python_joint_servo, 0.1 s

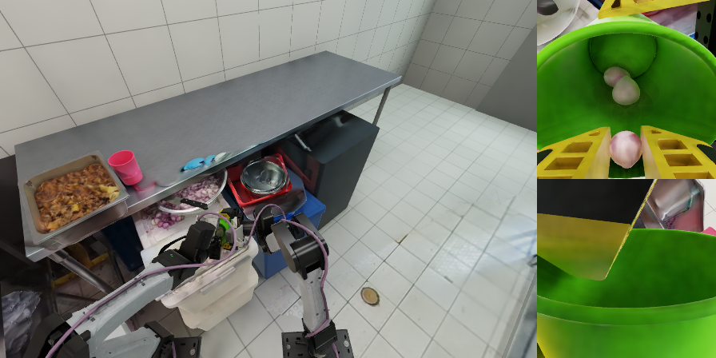R joints 24 118 51 61 -63 -61, 346 83 141, 5 100 -5, 57 1 82, 90. L joints -33 65 39 -18 -17 -15, 298 96 153, 74 -13 -66, -18 -98 0, 19. Camera -127 -69 877, 70 -4 -71, -5 -100 1
right.servo_j([0.412, 2.064, 0.890, 1.058, -1.104, -1.073])
right.gripper.move(0.090)
left.servo_j([-0.571, 1.141, 0.688, -0.311, -0.288, -0.263])
left.gripper.move(0.019)

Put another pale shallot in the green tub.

right.gripper.move(0.049)
left.servo_j([-0.571, 1.141, 0.688, -0.310, -0.288, -0.262])
left.gripper.move(0.016)
